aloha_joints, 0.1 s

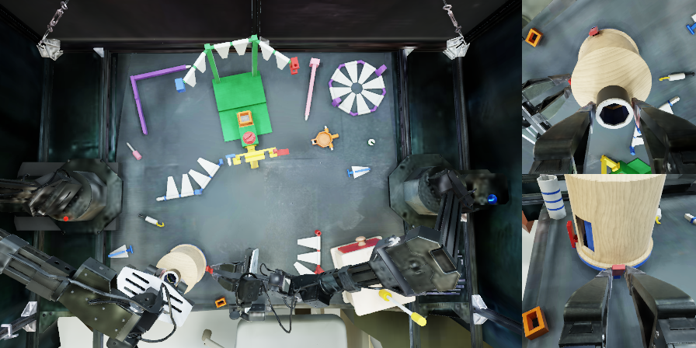R joints 32 43 7 58 -50 -35, -201 112 50, 15 96 -24, 99 -16 1, 12. L joints -35 -2 16 0 76 84, -188 192 167, 0 1 -100, 51 86 0, 36. Camera -20 6 857, 9 -2 -100, -1 -100 2
[-0.615, -0.037, 0.285, -0.002, 1.333, 1.465, 0.58, 0.552, 0.742, 0.120, 1.019, -0.869, -0.612, 0.19]

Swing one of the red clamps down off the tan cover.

[-0.615, -0.037, 0.285, -0.002, 1.333, 1.465, 0.00, 0.557, 0.737, 0.148, 1.011, -0.868, -0.586, 0.17]
